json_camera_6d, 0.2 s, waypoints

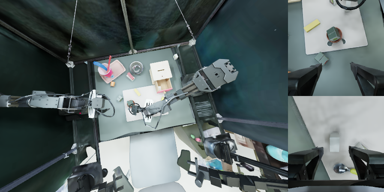R 36 115 637, 0 17 99, 10 -98 17, 49. L -234 53 528, 51 12 85, 3 99 -16, 53. Camera 715, 0 -16 -99
{"right": {"position": [0.036, 0.115, 0.637], "rotation": [-0.995, -0.102, 0.013, 0.103, -0.980, 0.170], "gripper": 0.049}, "left": {"position": [-0.234, 0.053, 0.528], "rotation": [0.862, -0.103, -0.497, 0.027, 0.987, -0.158], "gripper": 0.053}}

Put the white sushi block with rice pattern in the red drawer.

{"right": {"position": [0.034, 0.122, 0.660], "rotation": [-0.995, -0.100, 0.022, 0.102, -0.980, 0.168], "gripper": 0.049}, "left": {"position": [-0.234, 0.053, 0.528], "rotation": [0.862, -0.103, -0.496, 0.028, 0.987, -0.158], "gripper": 0.053}}
